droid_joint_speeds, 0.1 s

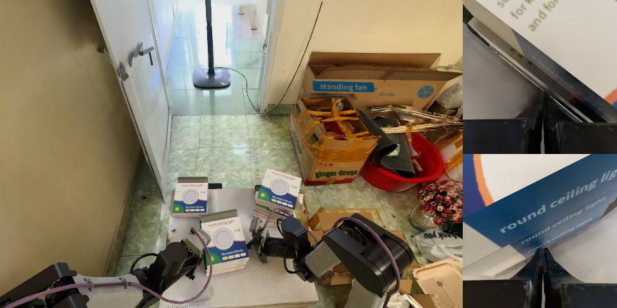R joints 31 106 20 60 -41 -11, 233 -42 19, 23 91 -33, 95 -28 -11, 0. L joints -48 80 11 35 -7 -3, 216 99 19, 65 -54 -54, -65 -76 -2, 0. Camera -60 16 835, 66 -2 -75, -1 -100 2

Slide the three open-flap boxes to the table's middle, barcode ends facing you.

[-0.01, 0.12, -0.17, 0.44, 0.23, 0.09, 1.00, 0.37, 0.30, 0.17, 0.13, 0.72, 0.40, 1.00]
